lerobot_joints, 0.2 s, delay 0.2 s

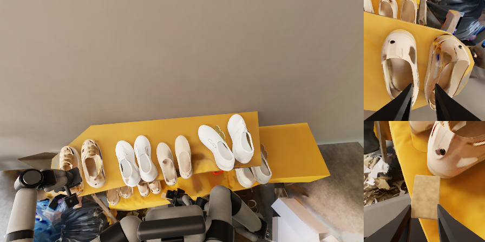R joints 24 54 -52 -126 -14 17 -13, 156 55 53, 21 75 -63, 96 -29 -3, 29. L joints -84 111 -70 -111 -41 -73 -47, 212 443 446, 9 15 -99, -38 92 10, 26. Camera 12 -40 1313, 47 -2 -88, -9 -100 -2
{"right_j1.pos": 23.8, "right_j2.pos": 54.0, "right_j3.pos": -51.9, "right_j4.pos": -126.4, "right_j5.pos": -13.6, "right_j6.pos": 17.4, "right_j7.pos": -13.4, "right_grip.pos": 33, "left_j1.pos": -83.5, "left_j2.pos": 111.1, "left_j3.pos": -70.4, "left_j4.pos": -110.8, "left_j5.pos": -41.1, "left_j6.pos": -72.8, "left_j7.pos": -47.2, "left_grip.pos": 29}

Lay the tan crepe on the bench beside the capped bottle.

{"right_j1.pos": 26.7, "right_j2.pos": 68.1, "right_j3.pos": -41.0, "right_j4.pos": -127.8, "right_j5.pos": 1.4, "right_j6.pos": 6.1, "right_j7.pos": -5.5, "right_grip.pos": 26, "left_j1.pos": -83.5, "left_j2.pos": 111.1, "left_j3.pos": -70.4, "left_j4.pos": -110.8, "left_j5.pos": -41.1, "left_j6.pos": -72.8, "left_j7.pos": -47.2, "left_grip.pos": 30}
